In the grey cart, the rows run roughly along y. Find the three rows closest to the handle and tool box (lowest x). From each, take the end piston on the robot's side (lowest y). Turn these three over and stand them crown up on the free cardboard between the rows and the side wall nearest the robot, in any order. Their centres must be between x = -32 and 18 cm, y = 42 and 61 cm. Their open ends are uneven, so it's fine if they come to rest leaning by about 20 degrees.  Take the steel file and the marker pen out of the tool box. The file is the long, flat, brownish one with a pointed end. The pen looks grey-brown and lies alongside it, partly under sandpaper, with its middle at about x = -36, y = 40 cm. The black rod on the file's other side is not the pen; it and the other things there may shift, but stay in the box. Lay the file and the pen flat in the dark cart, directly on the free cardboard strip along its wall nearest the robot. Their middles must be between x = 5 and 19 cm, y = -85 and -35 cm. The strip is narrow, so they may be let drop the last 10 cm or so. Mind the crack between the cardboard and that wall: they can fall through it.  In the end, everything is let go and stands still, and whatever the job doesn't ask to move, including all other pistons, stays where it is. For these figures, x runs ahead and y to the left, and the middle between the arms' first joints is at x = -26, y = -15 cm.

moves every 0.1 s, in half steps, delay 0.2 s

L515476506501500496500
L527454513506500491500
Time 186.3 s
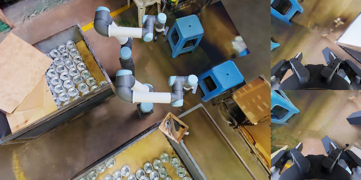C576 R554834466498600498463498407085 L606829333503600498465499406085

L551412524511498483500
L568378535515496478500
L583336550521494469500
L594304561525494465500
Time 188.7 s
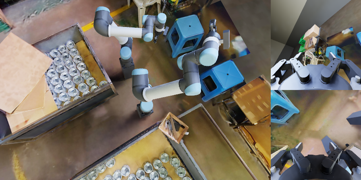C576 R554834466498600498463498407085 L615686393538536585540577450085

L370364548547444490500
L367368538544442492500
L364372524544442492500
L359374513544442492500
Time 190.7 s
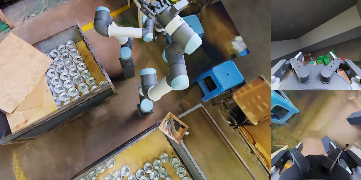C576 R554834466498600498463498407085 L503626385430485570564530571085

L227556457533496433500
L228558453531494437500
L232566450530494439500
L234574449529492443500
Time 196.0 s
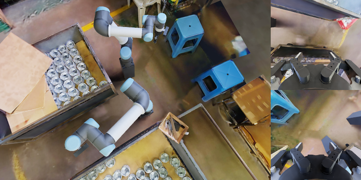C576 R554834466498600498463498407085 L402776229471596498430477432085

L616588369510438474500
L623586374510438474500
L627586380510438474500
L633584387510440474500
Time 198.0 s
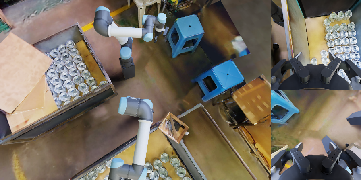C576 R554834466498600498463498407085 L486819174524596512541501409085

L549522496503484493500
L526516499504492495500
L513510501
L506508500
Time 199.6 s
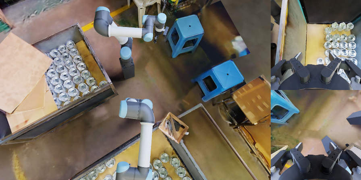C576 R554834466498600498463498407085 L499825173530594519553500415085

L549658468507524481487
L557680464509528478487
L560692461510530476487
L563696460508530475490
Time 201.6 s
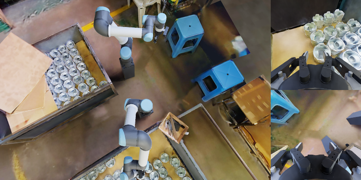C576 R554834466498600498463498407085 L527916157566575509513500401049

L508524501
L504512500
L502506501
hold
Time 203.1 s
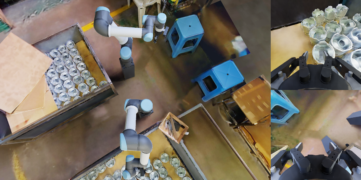C576 R554834466498600498463498407085 L532928157566574509513500401049

L531540504
L530538505
L530536505
L522528504
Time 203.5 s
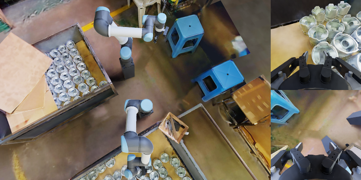C576 R554834466498600498463498407085 L536933158566574509513500401049

L514518501
L508510501
L504506500
hold
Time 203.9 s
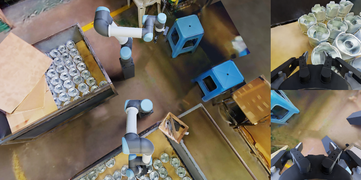C576 R554834466498600498463498407085 L539937158566574509513500401049

hold
hold
hold
hold
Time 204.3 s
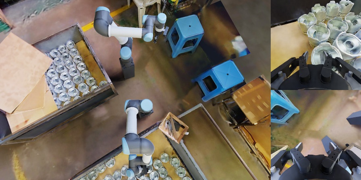C576 R554834466498600498463498407085 L539937158566574509513500401049

hold
L500498500500500500460
L500498500500500500460
L500498500500500500460
hold
L500498500500500500466
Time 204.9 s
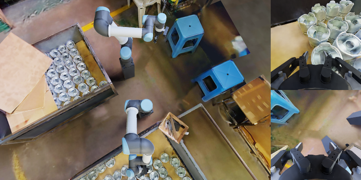C576 R554834466498600498463498407085 L539937158566574509513500401041

L500498500500500500473
L498498499500500500473
L498498499500500500473
hold
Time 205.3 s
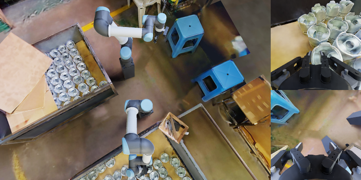C576 R554834466498600498463498407085 L539937159566574509513500401026

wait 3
L493474502
L486450503
L458438520514516514490
L432432538527530525490
L403446554541548538490
L385458569552558548490
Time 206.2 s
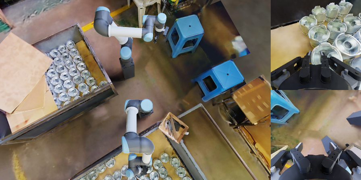C576 R554834466498600498463498407085 L536932160565576509510504401026

L374470575553566555490
L368478579552568564490
L368486579542568573490
L367492577534564582490
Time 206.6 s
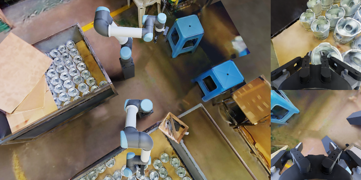C576 R554834466498600498463498407085 L522927168551585513483524404026

L373496571520554592490
L380500565508546600490
L387502557496534604490
L394504551488526607490
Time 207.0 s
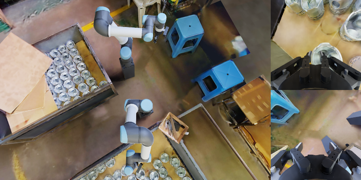C576 R554834466498600498463498407085 L508927176526595516455527415026

L403514544484520606490
L411524540483516603490
L435540528487512577490
L457554517490506552490
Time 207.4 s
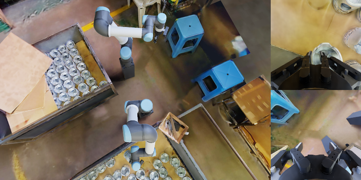C576 R554834466498600498463498407085 L494929184480597513438497422026

L477546510493504529490
L488536504496502516490
L495522502499500508490
L497512501
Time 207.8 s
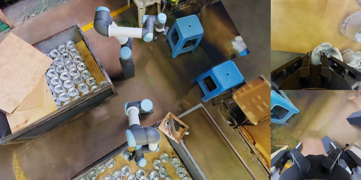C576 R554834466498600498463498407085 L489933185461591510437482424026

L499508502
L500504500
hold
hold
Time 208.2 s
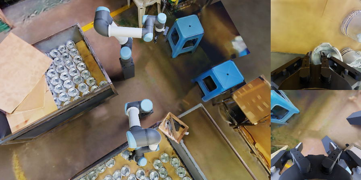C576 R554834466498600498463498407085 L489935186459591510438480424026

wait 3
L500514500
L499528497
L502536494505498509490
L507540492513498516490
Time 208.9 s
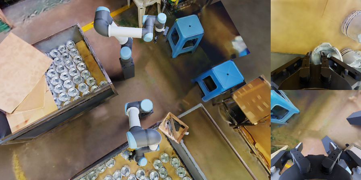C576 R554834466498600498463498407085 L489936186458590510438480424026

L511538489521500530490
L515534489526500538490
L517532489530500544490
L517530489533500547490
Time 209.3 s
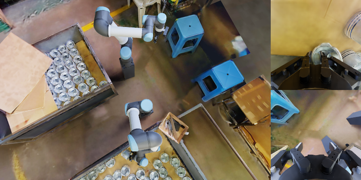C576 R554834466498600498463498407085 L489940185453587514440479423026

L516526491530500544490
L514522492527500541490
L509514493521500530490
L506508496513500520490
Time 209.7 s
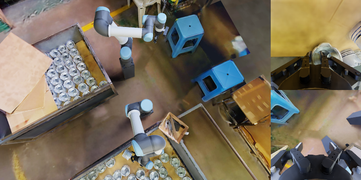C576 R554834466498600498463498407085 L491944184438574524443479420026

L503504497506500511490
L503502499504500506490
hold
hold
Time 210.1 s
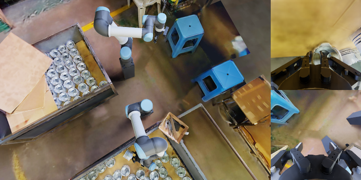C576 R554834466498600498463498407085 L492946184430566529446478419026

hold
hold
hold
hold
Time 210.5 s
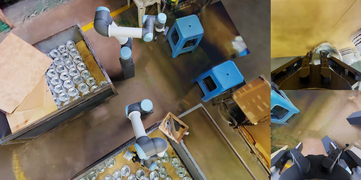C576 R554834466498600498463498407085 L492946183430565529446478419026

hold
L500500500498500499522
L500500500498500499522
L500500500500500500522
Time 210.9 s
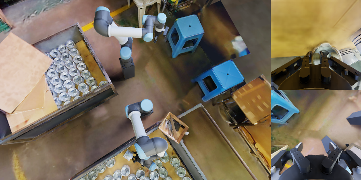C576 R554834466498600498463498407085 L492946183430565529446478419026

L499500502500500500522
L499498502500500500515
hold
hold
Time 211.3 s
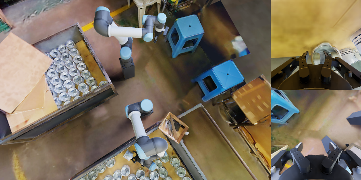C576 R554834466498600498463498407085 L492946183430565529446478419048

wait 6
L520490488
L539480477
L561464464503496488500
L578448453504494478500
L583434449508486452500
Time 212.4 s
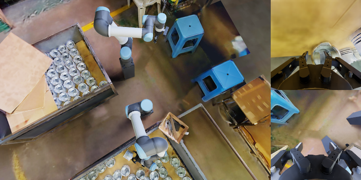C576 R554834466498600498463498407085 L494945183430565529446478419048

L580424445512478432500
L575416446515472413500
L571412446515468403500
L562412447515464396513
